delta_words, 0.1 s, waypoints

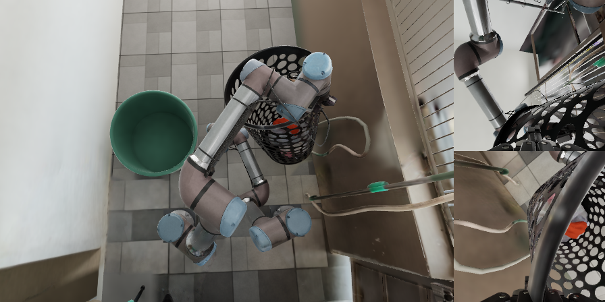R 355 892 423, 36 93 9, -80 26 54, 9. L 18 1217 410, 36 -86 -36, 93 35 8, 0. Camera 1731, 0 97 25, 100 0 0

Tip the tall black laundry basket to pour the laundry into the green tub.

R left 83 up 77 away 15 tipnear 3 ccw 7 tipright 6 close 9 L right 3 down 50 away 33 tipnear 2 cw 2 tipright 4 open 1
